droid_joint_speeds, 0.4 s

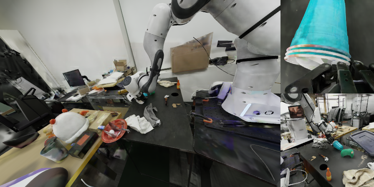R joints 10 41 -1 -108 -55 138 -45, 615 7 37, 13 -53 -83, -99 -16 -5, 8. Camera 227 539 463, 54 -70 -46, -84 -50 -22

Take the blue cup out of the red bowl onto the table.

[0.01, 0.00, -0.01, 0.00, 0.01, 0.00, 0.00, 1.00]
